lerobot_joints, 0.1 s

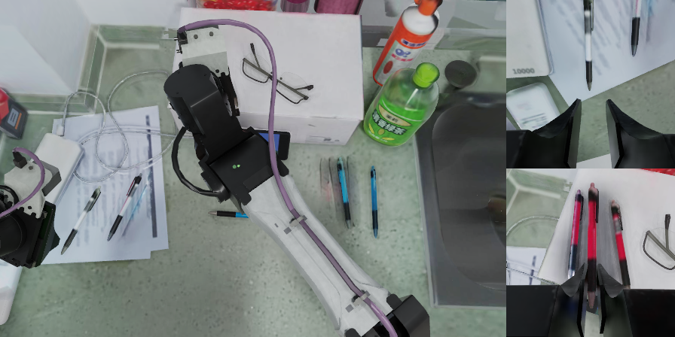R joints 41 143 137 -20 22 11, 549 90 182, 88 26 -40, 28 -96 -1, 9. L joints 10 80 56 -42 13 27, 291 337 101, 42 -15 -89, -34 -94 0, 27. Camera 220 -15 760, 31 2 -95, 8 -100 0
{"right_j1.pos": 40.6, "right_j2.pos": 142.7, "right_j3.pos": 136.5, "right_j4.pos": -19.6, "right_j5.pos": 22.0, "right_j6.pos": 10.8, "right_grip.pos": 11, "left_j1.pos": 9.8, "left_j2.pos": 80.0, "left_j3.pos": 55.9, "left_j4.pos": -42.3, "left_j5.pos": 13.0, "left_j6.pos": 27.0, "left_grip.pos": 31}

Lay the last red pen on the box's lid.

{"right_j1.pos": 39.5, "right_j2.pos": 147.0, "right_j3.pos": 139.9, "right_j4.pos": -20.5, "right_j5.pos": 20.2, "right_j6.pos": 9.8, "right_grip.pos": 0, "left_j1.pos": 9.8, "left_j2.pos": 80.0, "left_j3.pos": 55.9, "left_j4.pos": -42.3, "left_j5.pos": 13.0, "left_j6.pos": 27.0, "left_grip.pos": 32}
